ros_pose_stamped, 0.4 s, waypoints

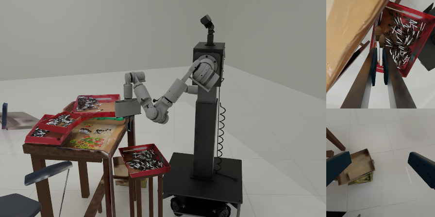R 522 -416 56, 74 1 -68, 2 -100 1, 94. L 433 394 236, 3 2 -100, -70 -71 -3, 8. Base. Camera -152 1957 970, 22 -91 -34, -97 -23 0
right_pose: {position: {x: 0.5218, y: -0.4157, z: 0.0559}, orientation: {x: 0.915, y: 0.009, z: 0.403, w: 0.001}}
right_gripper: {position: 0.0940}
left_pose: {position: {x: 0.4331, y: 0.3935, z: 0.2356}, orientation: {x: -0.926, y: 0.378, z: -0.011, w: 0.013}}
left_gripper: {position: 0.0082}
base: {forward: 0.0000, left: 0.0000, turn_left: 0.000}

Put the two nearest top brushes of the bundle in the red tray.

right_pose: {position: {x: 0.5218, y: -0.4156, z: 0.0559}, orientation: {x: 0.915, y: 0.009, z: 0.403, w: 0.001}}
left_pose: {position: {x: 0.3873, y: 0.3808, z: 0.1955}, orientation: {x: -0.933, y: 0.359, z: 0.001, w: 0.000}}
left_gripper: {position: 0.0060}
